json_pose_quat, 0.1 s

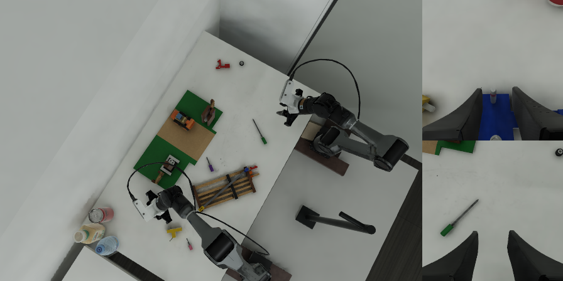R 224 -300 160, 47 6 -88, 14 -99 0, 31. L 462 293 39, 22 47 -86, 91 -41 1, 31. Camera 291 131 1440, 8 -14 -99, -86 -50 0
{"right": {"position": [0.224, -0.300, 0.160], "rotation": [0.016, -0.968, -0.069, -0.242], "gripper": 0.031}, "left": {"position": [0.462, 0.293, 0.039], "rotation": [0.141, -0.808, -0.525, -0.228], "gripper": 0.031}}

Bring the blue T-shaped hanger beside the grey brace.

{"right": {"rotation": [0.017, -0.968, -0.070, -0.242]}, "left": {"position": [0.460, 0.298, 0.027], "rotation": [0.143, -0.807, -0.528, -0.224]}}
